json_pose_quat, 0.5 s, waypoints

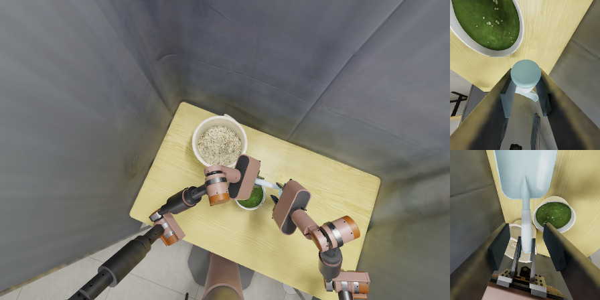R 489 -29 269, 33 26 -91, -94 5 -33, 43. L 503 38 235, 13 -53 -84, 99 0 15, 23. Camera 420 141 1117, 17 6 -98, 34 -94 0
{"right": {"position": [0.489, -0.029, 0.269], "rotation": [0.214, -0.688, 0.693, -0.026], "gripper": 0.043}, "left": {"position": [0.503, 0.038, 0.235], "rotation": [0.246, 0.692, 0.663, -0.142], "gripper": 0.023}}

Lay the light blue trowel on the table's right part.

{"right": {"position": [0.488, -0.027, 0.271], "rotation": [0.215, -0.690, 0.691, -0.025], "gripper": 0.044}, "left": {"position": [0.500, 0.028, 0.234], "rotation": [0.246, 0.697, 0.658, -0.141], "gripper": 0.000}}
